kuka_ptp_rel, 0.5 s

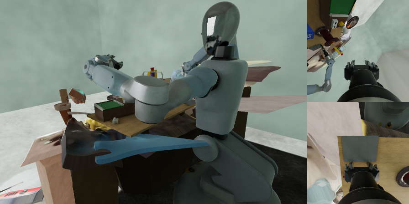R joints -84 -53 28 112 -30 33 -11, 427 -344 629, 19 0 -98, -3 100 0, 70. L joints -58 3 74 -100 109 19 -46, 495 270 1000, 56 -83 9, 64 50 58, 51. Camera -327 901 1052, 63 -72 -29, -75 -66 -1

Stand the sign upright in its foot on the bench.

R: PTP_REL {A1 2.48, A2 -1.68, A3 -3.67, A4 3.41, A5 -0.60, A6 -2.47, A7 1.91}
R: GRIP(69.7)
L: GRIP(50.7)
